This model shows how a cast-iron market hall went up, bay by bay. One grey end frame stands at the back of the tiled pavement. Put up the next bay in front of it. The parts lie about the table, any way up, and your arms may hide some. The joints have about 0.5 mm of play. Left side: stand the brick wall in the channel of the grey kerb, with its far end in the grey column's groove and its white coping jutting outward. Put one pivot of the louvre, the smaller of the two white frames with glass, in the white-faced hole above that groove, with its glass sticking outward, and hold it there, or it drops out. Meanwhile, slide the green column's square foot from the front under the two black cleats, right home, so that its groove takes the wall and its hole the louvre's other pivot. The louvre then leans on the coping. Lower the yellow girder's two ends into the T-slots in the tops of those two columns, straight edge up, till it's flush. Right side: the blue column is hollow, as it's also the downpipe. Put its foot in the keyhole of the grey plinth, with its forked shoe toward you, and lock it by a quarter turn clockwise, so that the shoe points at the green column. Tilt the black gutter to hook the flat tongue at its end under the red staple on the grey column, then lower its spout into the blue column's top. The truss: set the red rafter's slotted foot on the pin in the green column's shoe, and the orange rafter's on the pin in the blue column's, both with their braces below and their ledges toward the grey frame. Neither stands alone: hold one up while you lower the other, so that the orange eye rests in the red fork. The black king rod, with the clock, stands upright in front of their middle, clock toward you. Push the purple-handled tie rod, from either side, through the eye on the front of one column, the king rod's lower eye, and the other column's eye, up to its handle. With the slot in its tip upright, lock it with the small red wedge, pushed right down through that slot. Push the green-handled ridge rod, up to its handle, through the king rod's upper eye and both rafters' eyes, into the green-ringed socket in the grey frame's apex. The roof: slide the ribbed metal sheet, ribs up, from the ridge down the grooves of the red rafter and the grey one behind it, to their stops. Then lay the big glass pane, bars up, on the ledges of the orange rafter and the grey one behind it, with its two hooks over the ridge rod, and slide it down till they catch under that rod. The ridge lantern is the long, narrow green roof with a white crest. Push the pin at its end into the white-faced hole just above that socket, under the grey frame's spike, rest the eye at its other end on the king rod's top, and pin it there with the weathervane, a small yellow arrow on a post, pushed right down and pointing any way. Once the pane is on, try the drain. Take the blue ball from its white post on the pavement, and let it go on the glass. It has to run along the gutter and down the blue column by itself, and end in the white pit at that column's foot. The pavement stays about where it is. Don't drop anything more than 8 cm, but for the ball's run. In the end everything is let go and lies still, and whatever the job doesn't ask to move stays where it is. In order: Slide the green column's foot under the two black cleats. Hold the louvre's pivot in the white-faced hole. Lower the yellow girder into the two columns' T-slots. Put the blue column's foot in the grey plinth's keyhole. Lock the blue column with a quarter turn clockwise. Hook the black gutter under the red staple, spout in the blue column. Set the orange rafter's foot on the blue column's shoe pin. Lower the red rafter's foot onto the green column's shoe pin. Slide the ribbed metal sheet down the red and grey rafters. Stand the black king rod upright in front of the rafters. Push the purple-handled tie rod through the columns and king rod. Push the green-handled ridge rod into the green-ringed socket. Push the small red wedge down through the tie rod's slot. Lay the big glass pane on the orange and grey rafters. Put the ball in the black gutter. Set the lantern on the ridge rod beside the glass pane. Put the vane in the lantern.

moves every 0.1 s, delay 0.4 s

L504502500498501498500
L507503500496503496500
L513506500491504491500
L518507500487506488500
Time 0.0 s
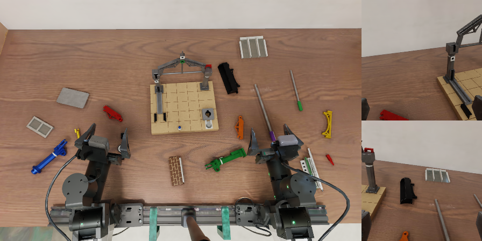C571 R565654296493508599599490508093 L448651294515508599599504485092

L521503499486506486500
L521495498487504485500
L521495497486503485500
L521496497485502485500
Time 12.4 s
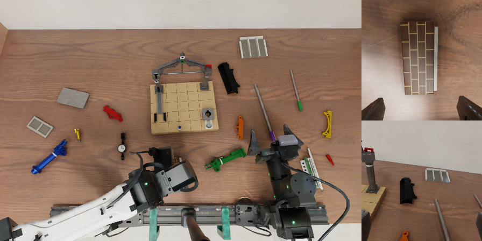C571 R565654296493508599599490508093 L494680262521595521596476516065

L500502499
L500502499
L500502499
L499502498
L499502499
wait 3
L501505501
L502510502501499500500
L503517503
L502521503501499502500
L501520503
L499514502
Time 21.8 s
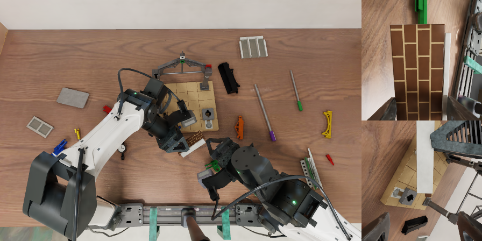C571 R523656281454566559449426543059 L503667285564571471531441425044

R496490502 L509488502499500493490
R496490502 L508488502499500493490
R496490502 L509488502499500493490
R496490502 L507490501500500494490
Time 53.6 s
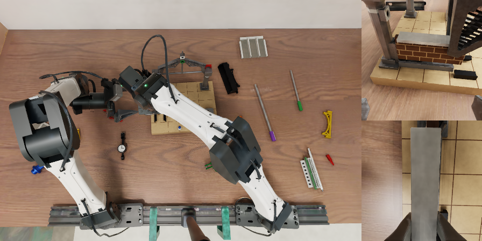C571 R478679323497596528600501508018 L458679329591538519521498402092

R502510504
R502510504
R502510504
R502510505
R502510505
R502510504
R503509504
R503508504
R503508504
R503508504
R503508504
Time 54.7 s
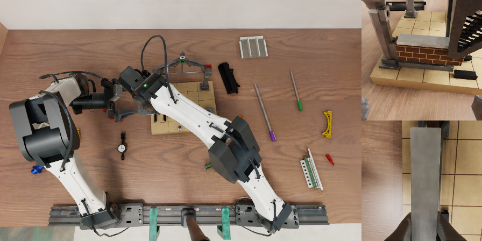C571 R477680323497596527600500508018 L458679329591538519521498402092

R503508504
R503508504
R503508504
R503507504
R502506504
R503506504
R503506504
R503506504
R503506504
R503506504
R503506504
R503506504
R503506504
R503506503
R502505500
R502505496
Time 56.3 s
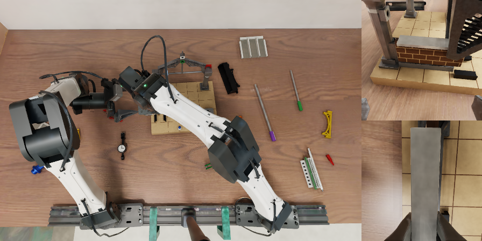C571 R477681323498596527600500508018 L458679329591538519521498402092

R503506496499502499490
R505508496498505499490
R502507496498503500490
R499507497499502501490
R500504498500500500490
R500502499501498498490
R503503500501497497490
R505503501500497496490
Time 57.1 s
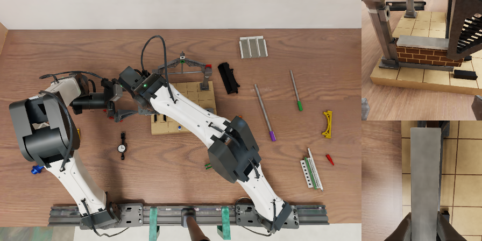C571 R477681323498596527600500508019 L458679329591538519521498402092

R505506500499498497490
R504508499498500498490
R501507499499503500490
R498506499499504501490
R499504500500505501490
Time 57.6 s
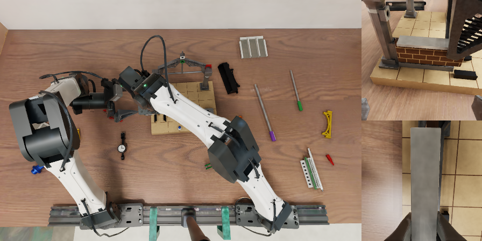C571 R477681323498596527600500510019 L458679329591538519521498402092

R500502502501505501490
R502503502500503499490
R505503503500501498490
R504506502499499498490
R503508501499497498490
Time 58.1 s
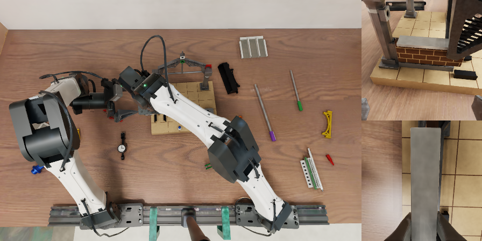C571 R477681323498596527600500508019 L458679329591538519521498402092

R501507501499497498490
R498507501499498499490
R499504503500501500490
R500502504501504501490
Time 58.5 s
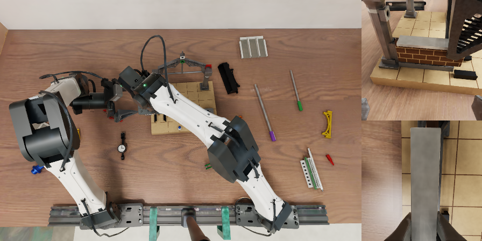C571 R477681323498596527600500509019 L458679329591538519521498402092

R502502504501505501490
R505503504501506500490
R503504504500504500490
R502505503500501500490
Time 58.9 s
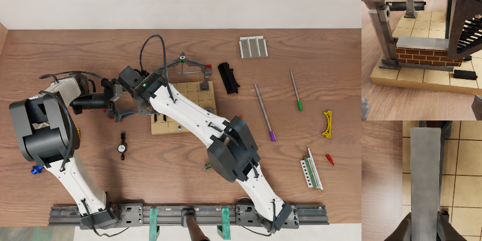C571 R477681323498596527600499510019 L458679329591538519521498402092

R501505503
R502505503
R502505503
R502505503
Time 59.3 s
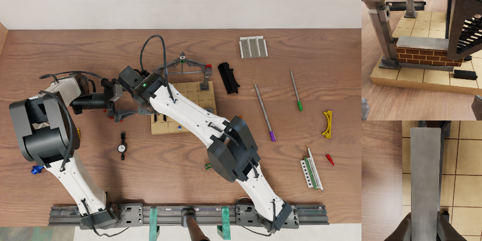C571 R477681323498596527600499509019 L458679329591538519521498402092

R502505503
R502505503
R502505503
R502505503
R502505502
R502505502
R502505503
R502505503
R502505502
R503506498
R505507494
R506507495501503499490
R507507495501504498490
R507508493499504498490
R507508490498503497490
R504508490497501498490
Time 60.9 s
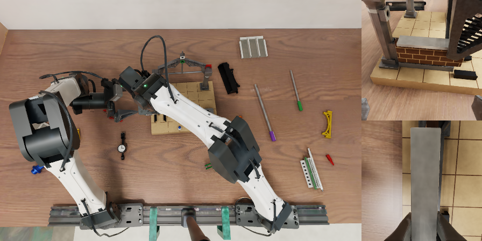C571 R477681323497596528600501509019 L458679329591538519521498402092

R502508489497498498490
R502507491498498498490
R502507492500497497490
R504507492500498497490
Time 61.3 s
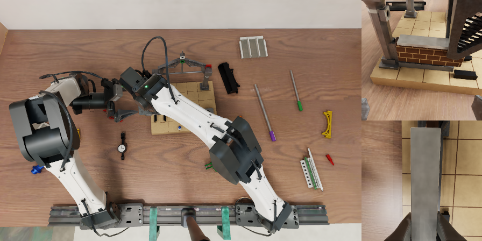C571 R477681323496596528600501508019 L458679329591538519521498402092

R507507491500500496490
R507508489498501496490
R507508486497503496490
R504508486496503498490
R503508486496503499490
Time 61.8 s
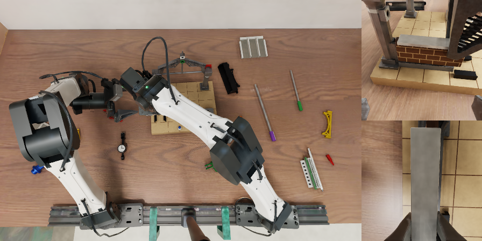C571 R478680323496596529600502508019 L458679329591538519521498402092

R503507488497501498490
R503507490499500497490
R504507489498500497490
R506508489498500496490
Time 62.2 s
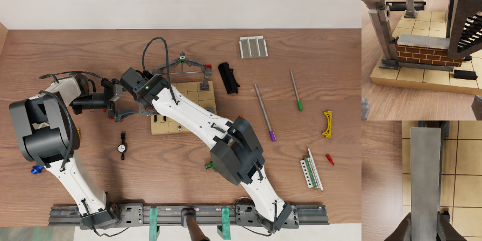C571 R478680323496596529600502507019 L458679329591538519521498402092

R506508489498500496490
R506508489498500496490
R506508489498500496490
R506508489498500496490
R506507490497500496490
R506507490497500497490
R504507492497500498490
R504507492497500498490
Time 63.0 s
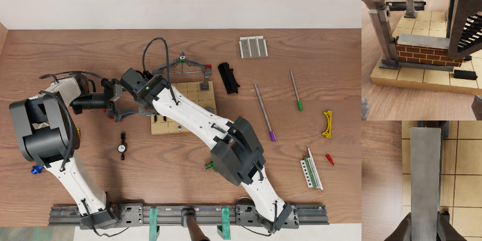C571 R478680323496595530600502507019 L458679329591538519521498402092

R500501496
R500501496
R500501496
R500501496
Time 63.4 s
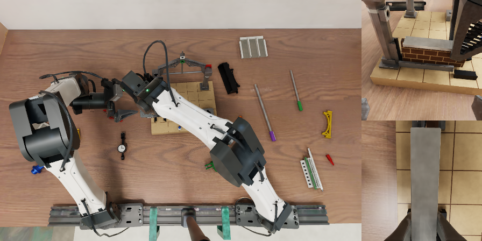C571 R479682321498596529600500507019 L458679329591538519521498402092

R500501496
R500501496
R500501496
R500501496
R500500496
R500501496
R500501499
R500501502
R500501502
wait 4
R498501500
R498501499
R498501499
hold
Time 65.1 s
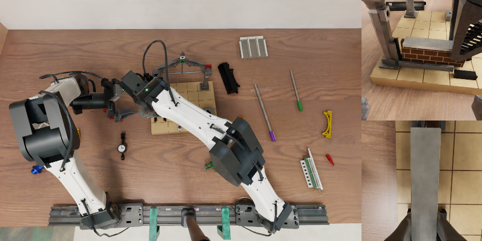C571 R479682321498596529600500507019 L458679329591538519521498402092

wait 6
R499501501
R499501503499500500490
R499501502
R499501502
hold
hold
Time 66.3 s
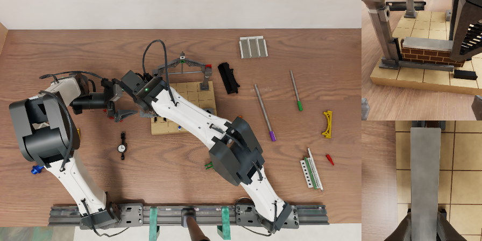C571 R479682322499596528600499507019 L458679329591538519521498402092

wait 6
R500501504
R500501506
R499501509
R498501510
R499501507
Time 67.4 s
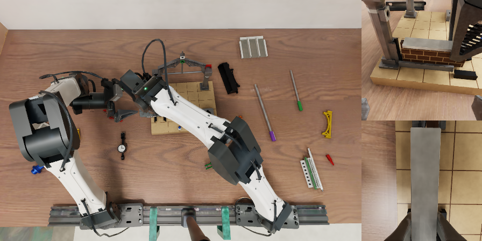C571 R479682322499596527600498508019 L458679329591538519521498402092

R499501504
R499501503
R499501503
R499501503
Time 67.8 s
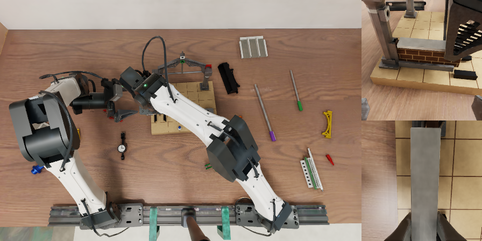C571 R478682324500596527600499507019 L458679329591538519521498402092

R499501503
R500501503
R499501503
R499501503
R499501503
R499501503
R500501503
R499501503
R500501503
R499501503
R500501502
R500500501
R500500501500500500532
R500500501500500500532
R499499501500500500523
R498489503503500502500
R497482504504500503500
R498481504504500503500
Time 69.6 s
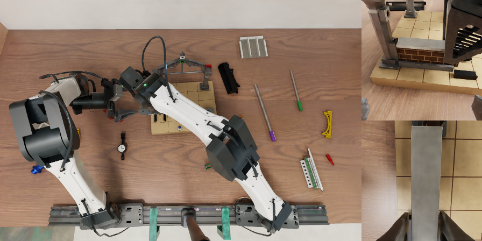C571 R479685323501597524600497507049 L458679329591538519521498402092

R498481504504500503500
R498481504504500503500
R498481504504500503500
R498481504504500503500
R498481504504500502500
R498481503504500502500
R498482504504500503500
R498482504504500503500
R498482503504500502500
R498483503504500502500
R498483503504500502500
R499483503504500502500
R499483503504500502500
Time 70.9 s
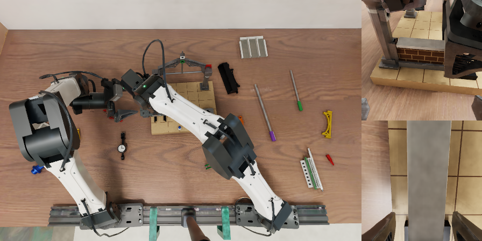C571 R479687323501597523600497508049 L458679329591538519521498402092

R499483503504500502500
R499484503504500502500
R499484503504500502500
R499487503503501501500
R500490502
R500491502
R500491502
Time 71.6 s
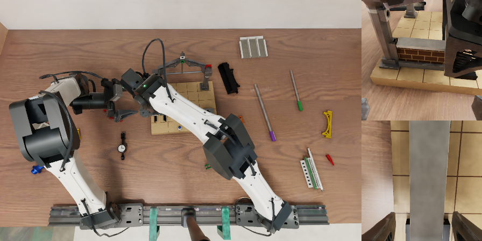C571 R478685323500597524600498508049 L458679329591538519521498402092

R500491502
R500491502
R500491502
R499492502
R498492502
R498495501
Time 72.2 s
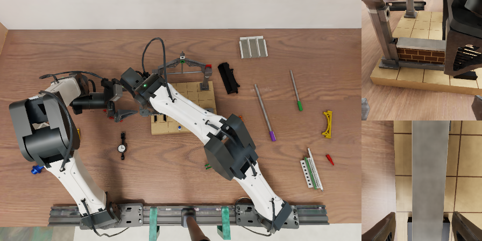C571 R478685323500597524600498508049 L458679329591538519521498402092

R499497500
R499498499
R499498499
hold
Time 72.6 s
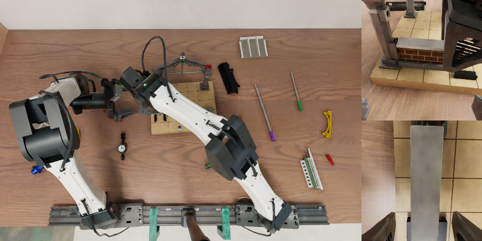C571 R478683324500597526600498507049 L458679329591538519521498402092

hold
R499498499
R499498499
R499498499
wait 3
R498495497 L495499499498497500500
R498491495500499501500 L491499498497494500500
R497481495 L482497496492488501500
R498474492 L473495493488482501500
R496470488 L467494492485478501500
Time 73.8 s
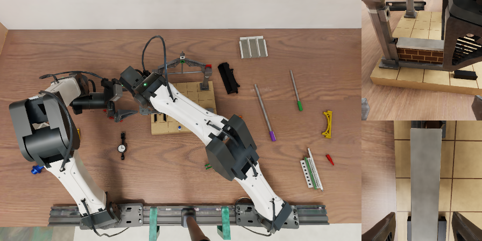C571 R478682324500597526600498507049 L458679329591538519521498402092

R495469483 L467496491482476501500
R497474477500496500510 L468498491480476500500
R500479474499493499510 L468499490479476499500
R510492477497487496505 L467500491480476499500
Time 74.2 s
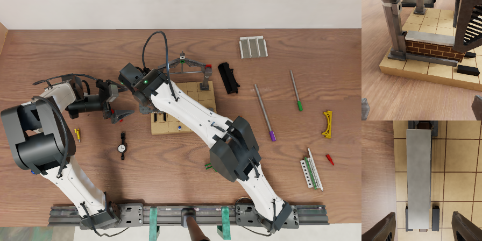C571 R480675322500597526600498506049 L451677328586540530535495406092

R520506478495482492500 L467501491481475500500
R525519478493477489500 L467501491481475501500
R525523479492474489500 L467501490481475500500
R524522479492472489500 L466502490481475500500
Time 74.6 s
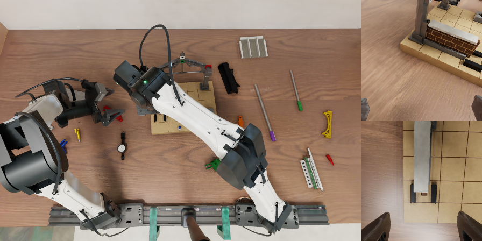C571 R480664316498596527599499510059 L441675326577546543556483419092

R524519479492471490500 L465503490482475501500
R525518480492471491500 L465502490483474501496
R526519480492471491500 L465502490483474501500
R526519480491471491500 L464502490483474501500
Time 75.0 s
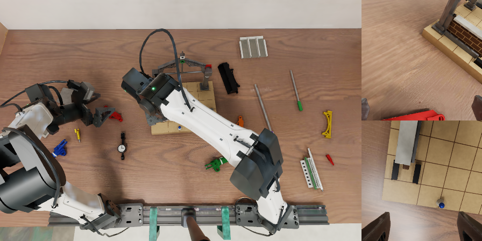C571 R489667309503597522594490531059 L432674324565554553573472438092

R526520480491471490500 L464503489483474501500
R526520480491471491500 L463504489483474502500
R527520480491471491500 L462504490483474502500
R527519480491471491500 L461505491484474503500
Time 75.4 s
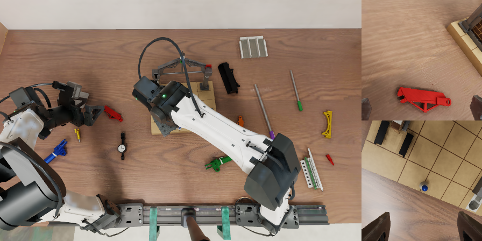C571 R497668303507598519582484555059 L422672322551563558586466462089

R527519480491471490500 L458504493485473504500
R528520480491471490500 L457502494486473504500
R529520480491472490500 L456501493486473504500
R530519481491472489500 L456501493486473504500
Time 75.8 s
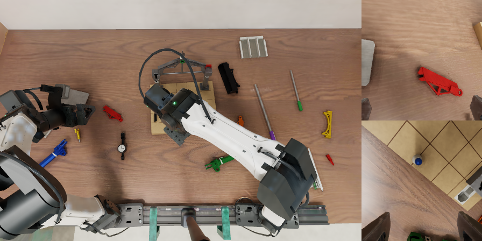C571 R506671297511598515563481575059 L413675318538573557592462489089

R530518482491472489500 L456503492485473505500
R530519481492471489500 L456506492485473504500
R530519481492471489500 L455509491484473504500
R530518481492471489500 L455512489484472503500
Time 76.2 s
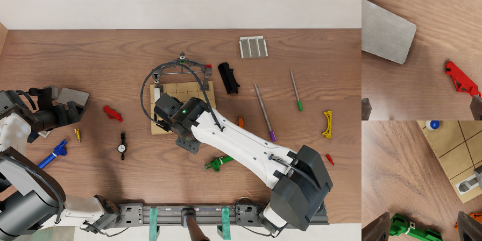C571 R514673291516598512540482590059 L403675316522582553592464516089

R529518480491471489500 L456512488484472503500
R529518480491471489500 L456511488484472504500
R529518480491471489500 L456511488484472504500
R530518480491471489500 L455511488484473504500
